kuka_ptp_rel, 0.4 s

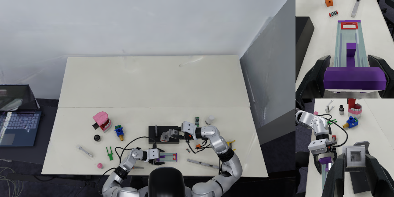R joints -47 -60 10 -18 48 53 60, 277 -65 213, 15 86 -49, 98 -18 -1, 24. L joints -17 35 -32 -13 -9 17 -55, 203 -15 25, -1 -88 -47, -100 1 0, 53. Camera -9 57 1138, 45 0 -89, -2 -100 -1

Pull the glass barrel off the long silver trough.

R: PTP_REL {A1 4.97, A2 3.62, A3 -2.70, A4 -1.89, A5 0.99, A6 0.08, A7 -6.09}
R: GRIP(0.0)
L: PTP_REL {A1 -0.36, A2 2.15, A3 2.05, A4 -4.81, A5 -2.22, A6 4.28, A7 -0.83}
L: GRIP(53.6)
